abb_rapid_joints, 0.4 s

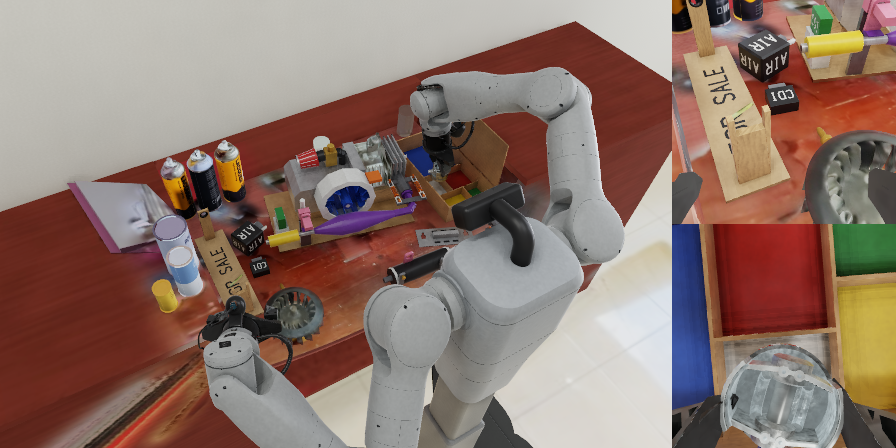R joints -148 66 120 -76 -132 -30 -64, 487 -265 96, -3 -20 -98, -99 11 1, 50. L joints 132 -63 -166 -128 -19 50 -80, 259 401 195, 75 -33 -57, -39 -92 3, 82. Camera -363 525 1178, 57 -31 -76, -48 -88 0
T_ROB_R: MoveAbsJ [-147.7,65.8,120.2,-75.5,-132.1,-30.2,-64.1], vmax, fine, tool0;
T_ROB_R: g_MoveTo 49.9;
T_ROB_L: MoveAbsJ [131.9,-62.8,-165.9,-127.6,-18.7,49.7,-80.2], vmax, fine, tool0;
T_ROB_L: g_MoveTo 82.2;

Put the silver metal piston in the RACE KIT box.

T_ROB_R: MoveAbsJ [-149.7,66.0,120.5,-75.3,-131.9,-30.5,-62.2], vmax, fine, tool0;
T_ROB_R: g_MoveTo 8.3;
